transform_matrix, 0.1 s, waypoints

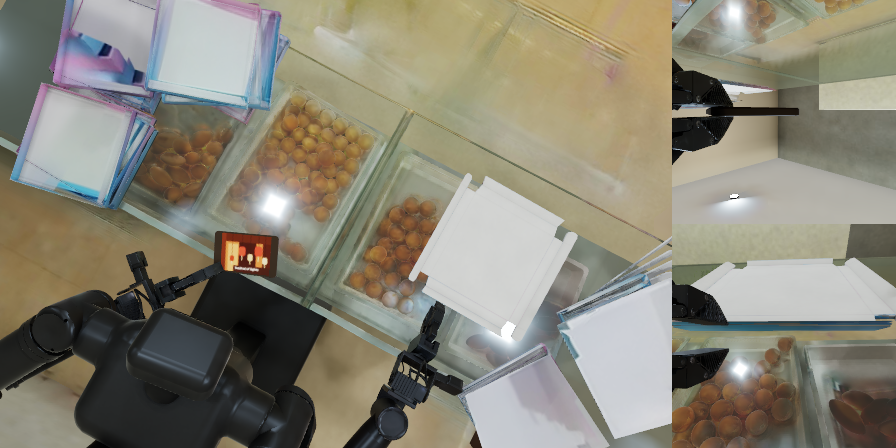R 338 -489 22, 81 -4 -58, -58 2 -81, 25. L 170 87 130, 79 -61 1, -1 1 100, 10. Camera 363 -149 1325, 4 2 -100, 47 -88 0
right matrix: -0.039 -0.585 0.810 0.338 -0.999 0.018 -0.035 -0.489 0.006 -0.811 -0.585 0.022; gripper: 0.025
left matrix: 0.611 -0.008 0.792 0.170 0.792 0.005 -0.611 0.087 0.000 1.000 0.009 0.130; gripper: 0.010

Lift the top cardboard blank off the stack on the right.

right matrix: -0.038 -0.584 0.811 0.340 -0.999 0.017 -0.035 -0.489 0.006 -0.812 -0.584 0.022
left matrix: 0.615 -0.002 0.789 0.169 0.789 -0.005 -0.615 0.087 0.005 1.000 -0.001 0.129; gripper: 0.000
